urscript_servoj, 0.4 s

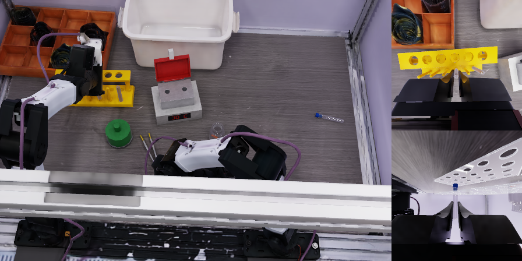R joints 64 108 61 -71 26 -39, 165 -177 58, 22 -56 -80, 94 35 1, 11. L joints -10 101 63 -9 -5 -6, 440 242 86, 70 -3 -72, -3 -100 1, 10. Camera -391 -88 1284, 50 2 -87, 5 -100 0
servoj([1.1124, 1.8870, 1.0569, -1.2340, 0.4596, -0.6850]) # right
rq_move(223) # right
servoj([-0.1724, 1.7577, 1.1050, -0.1505, -0.0942, -0.1008]) # left
rq_move(224) # left

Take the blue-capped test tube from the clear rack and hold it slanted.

servoj([1.1123, 1.8870, 1.0569, -1.2340, 0.4596, -0.6877]) # right
rq_move(255) # right
servoj([-0.1695, 1.7794, 1.0933, -0.1252, -0.0882, -0.1048]) # left
rq_move(255) # left
